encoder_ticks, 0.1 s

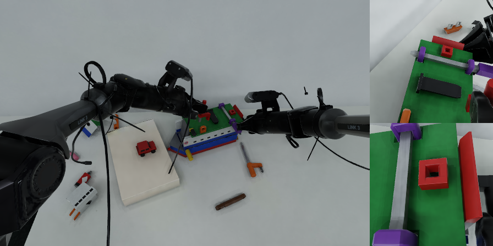R joints 12 125 -77 83 13 -82, 524 -145 57, 63 34 -70, 31 -93 -18, 10. L joints -15 125 -96 -70 46 81, 482 1 172, 34 -78 -53, -85 -49 18, 9. Camera 37 36 585, 68 1 -73, -1 -100 -3
2185,3470,1177,2991,2193,1120,10,1878,3467,952,1252,2570,2971,9

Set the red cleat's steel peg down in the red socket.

2185,3470,1178,2991,2193,1120,0,1859,3559,839,1170,2600,3062,0
